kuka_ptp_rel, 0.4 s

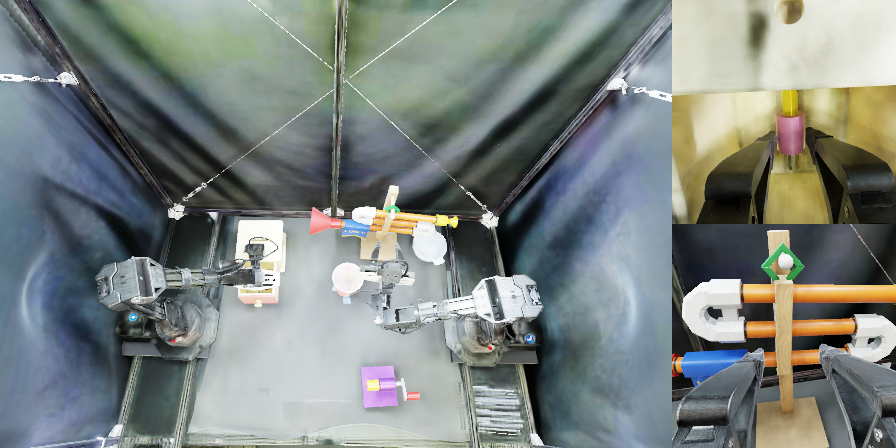R joints 4 5 28 -84 99 126, 194 -156 269, 99 -12 0, -12 -99 -1, 40. L joints 22 -5 48 21 42 -85, 144 243 32, 26 2 -97, 4 -100 -1, 23. Camera -228 11 1225, 45 -1 -89, 2 -100 3

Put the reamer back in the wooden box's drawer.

R: GRIP(40.4)
L: PTP_REL {A1 -0.07, A2 0.18, A3 -0.11, A4 0.26, A5 0.08, A6 -0.41}
L: GRIP(38.3)
